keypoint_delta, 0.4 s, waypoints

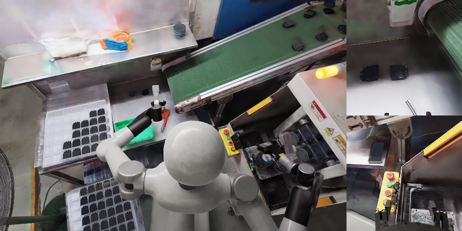R 493 981 344, -25 58 77, 95 -2 32, 69. L -115 1163 724, -3 66 75, 100 -3 7, 69. Camera 1224, -1 88 47, 100 1 0

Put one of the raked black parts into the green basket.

L494530570488481519480479507
